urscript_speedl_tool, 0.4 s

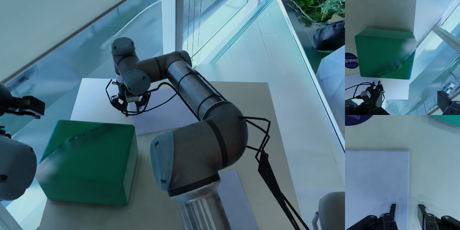R -155 954 861, 0 100 0, -97 0 -25, 39. L -341 551 490, -2 88 48, -100 -2 -1, 88. Camera 975, 0 75 66, 100 0 0

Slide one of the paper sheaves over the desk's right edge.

speedl(in_tool([0.000, 0.000, 0.000, 0.00, 0.00, 0.00]), a=5) # right
rq_move(152) # right
speedl(in_tool([0.000, 0.000, 0.000, 0.00, 0.00, 0.00]), a=5) # left
rq_move(0) # left
